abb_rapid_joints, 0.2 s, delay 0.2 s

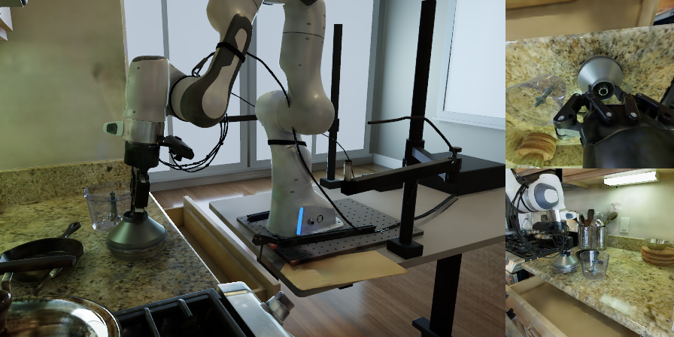R joints 13 -9 -3 -155 -7 154 20, 431 74 86, 14 -2 -99, 5 100 -1, 56. Camera 538 982 416, -38 -89 -25, -92 39 0
MoveAbsJ [12.9,-9.2,-2.8,-155.3,-7.2,154.1,19.5], vmax, fine, tool0;
g_MoveTo 56.5;

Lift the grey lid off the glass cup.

MoveAbsJ [12.2,-9.0,-2.5,-155.7,-8.3,156.4,21.4], vmax, fine, tool0;
g_MoveTo 15.7;
